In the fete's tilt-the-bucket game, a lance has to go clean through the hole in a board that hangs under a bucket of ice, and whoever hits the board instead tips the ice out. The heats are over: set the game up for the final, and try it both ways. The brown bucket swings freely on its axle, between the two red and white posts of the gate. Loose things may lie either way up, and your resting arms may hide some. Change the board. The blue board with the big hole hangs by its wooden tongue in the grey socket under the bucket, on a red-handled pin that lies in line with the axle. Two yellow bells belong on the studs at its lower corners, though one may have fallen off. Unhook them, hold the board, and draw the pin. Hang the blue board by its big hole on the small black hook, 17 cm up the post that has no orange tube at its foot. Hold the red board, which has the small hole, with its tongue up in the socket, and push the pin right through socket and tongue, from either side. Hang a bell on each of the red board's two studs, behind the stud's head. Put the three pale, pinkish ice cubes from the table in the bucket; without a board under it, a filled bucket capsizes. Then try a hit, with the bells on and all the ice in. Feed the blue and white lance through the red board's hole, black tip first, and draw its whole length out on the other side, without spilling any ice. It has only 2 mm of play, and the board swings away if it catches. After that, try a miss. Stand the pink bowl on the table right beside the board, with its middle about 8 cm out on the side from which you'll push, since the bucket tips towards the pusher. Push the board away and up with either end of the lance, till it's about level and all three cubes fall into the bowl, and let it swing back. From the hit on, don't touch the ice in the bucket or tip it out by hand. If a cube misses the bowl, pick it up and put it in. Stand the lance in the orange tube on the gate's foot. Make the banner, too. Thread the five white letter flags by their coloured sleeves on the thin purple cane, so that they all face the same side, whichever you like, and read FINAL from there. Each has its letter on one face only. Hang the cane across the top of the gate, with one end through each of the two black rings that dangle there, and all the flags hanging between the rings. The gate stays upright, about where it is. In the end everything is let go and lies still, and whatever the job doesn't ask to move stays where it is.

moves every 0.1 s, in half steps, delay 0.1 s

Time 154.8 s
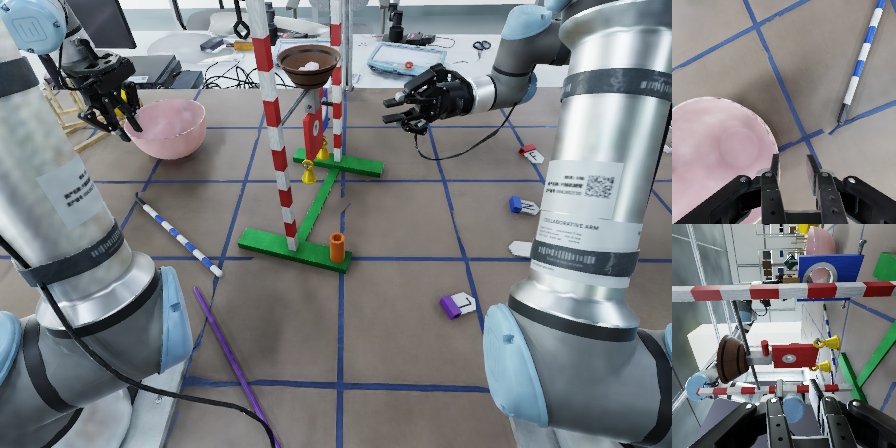C547 R524594414405500470500600500032 L383612430510599509460513409032

L482482539508496509500
L491490520504498504500
L496496510
L499498504
hold
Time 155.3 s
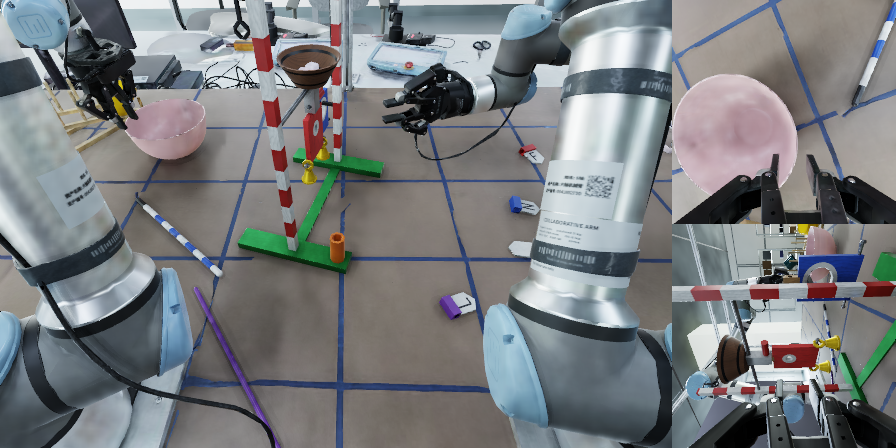C547 R524594414405500470500600500032 L381610434506599513461514409032

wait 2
L501522501
L503542500
L504568499
L507590496
L506588494
L504580496
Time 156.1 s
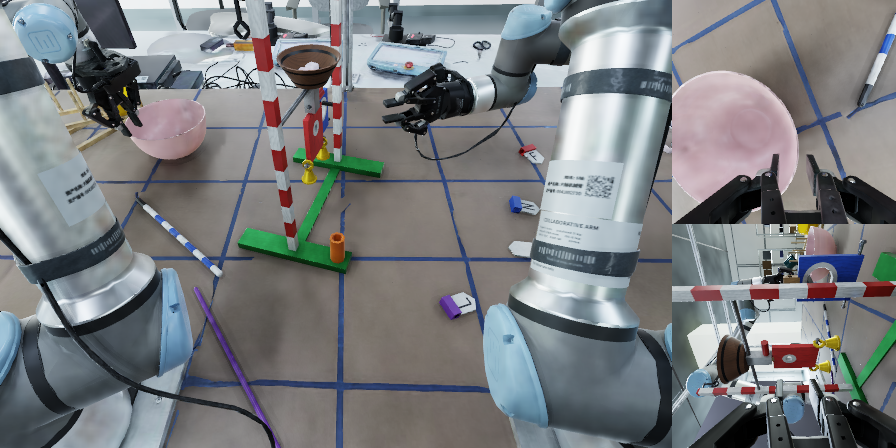C547 R524594414405500470500600500032 L381618434506599513461515409032

L504558496
L503538497
L503522497500500500468
L501512496500500500468
L500506497500500500468
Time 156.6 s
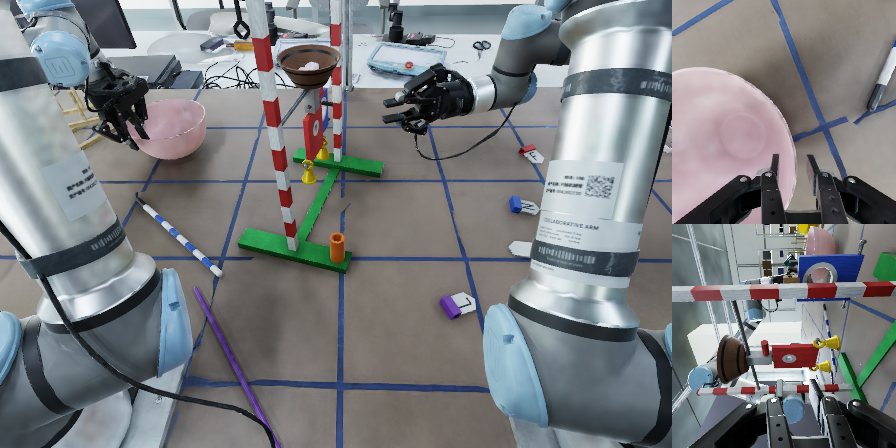C547 R524594414405500470500600500032 L382624434506599513461515409032

L500504497
L500502497500500500479
L500502497500500500494
L500502497499500501494
L500502497499500501494
L500502497
L500502497
